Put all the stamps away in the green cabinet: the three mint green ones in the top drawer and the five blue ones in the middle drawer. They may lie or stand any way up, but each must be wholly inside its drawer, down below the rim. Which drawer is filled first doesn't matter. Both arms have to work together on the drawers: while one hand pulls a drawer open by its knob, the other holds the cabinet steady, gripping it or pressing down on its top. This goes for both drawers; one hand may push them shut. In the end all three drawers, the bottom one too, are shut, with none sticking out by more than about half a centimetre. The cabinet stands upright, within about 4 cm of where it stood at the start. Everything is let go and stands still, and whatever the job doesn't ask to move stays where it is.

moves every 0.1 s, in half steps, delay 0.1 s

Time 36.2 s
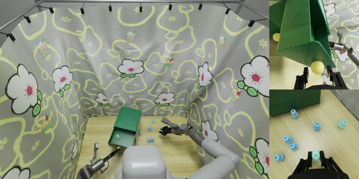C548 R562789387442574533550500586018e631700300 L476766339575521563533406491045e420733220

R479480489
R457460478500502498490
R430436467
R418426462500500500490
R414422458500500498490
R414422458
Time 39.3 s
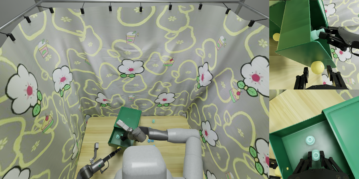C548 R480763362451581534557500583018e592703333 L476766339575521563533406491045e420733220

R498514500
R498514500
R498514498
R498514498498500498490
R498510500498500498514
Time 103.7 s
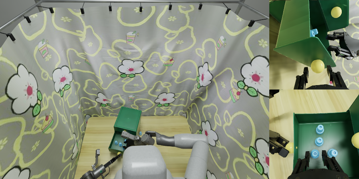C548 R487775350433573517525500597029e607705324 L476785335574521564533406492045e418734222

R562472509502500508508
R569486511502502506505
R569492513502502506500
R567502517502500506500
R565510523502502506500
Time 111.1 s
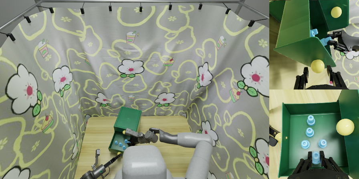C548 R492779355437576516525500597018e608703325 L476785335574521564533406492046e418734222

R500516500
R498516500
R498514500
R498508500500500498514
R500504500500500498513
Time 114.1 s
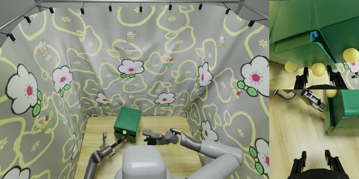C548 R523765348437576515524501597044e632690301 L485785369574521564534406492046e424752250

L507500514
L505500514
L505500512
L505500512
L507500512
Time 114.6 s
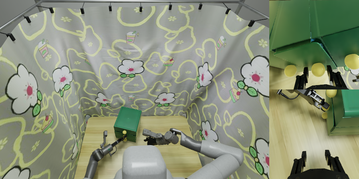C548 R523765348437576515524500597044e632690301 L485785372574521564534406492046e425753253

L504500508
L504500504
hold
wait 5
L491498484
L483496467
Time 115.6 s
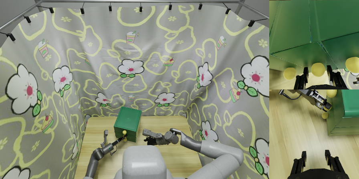C548 R523765348437576515524500597044e632690301 L486785372574520564533406492046e425753252

L474496455
L474496455
L481498471
L485500475
L485496475
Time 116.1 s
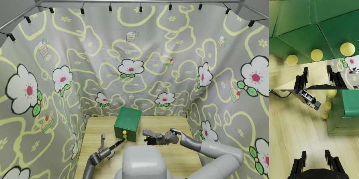C548 R523765348437576515524500597044e632690301 L481784363574521564533406492046e422749244

L485498475
L487496481
L489498486
L491498488
L491498488
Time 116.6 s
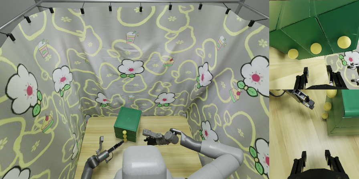C548 R523765348437576515524500597044e632690301 L479784359574521564533406492046e421747241

L491498488
L489498488
L491498488
L494498492
L496498496
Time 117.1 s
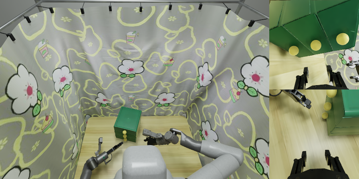C548 R523765348437576515524500597044e632690301 L478784356574521564533406492046e420746239

L496498500
L496498500
L496498500
L496498500
L496498500
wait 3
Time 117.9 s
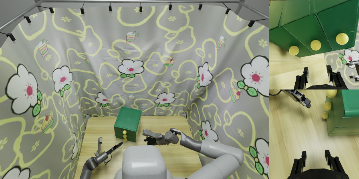C548 R523765348437576515524500597044e632690301 L477784356574521564533406492046e419746239

hold
hold
hold
hold
hold
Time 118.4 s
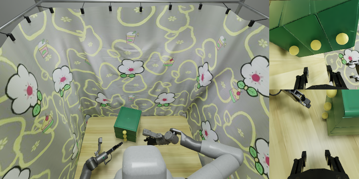C548 R523765348437576515524500597044e632690301 L477784356574521564533406492046e419746239

hold
hold
hold
hold
hold
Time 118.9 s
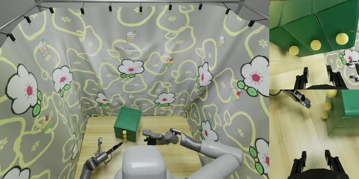C548 R523765348437576515524500597044e632690301 L477784356574521564533406492046e419746239

done
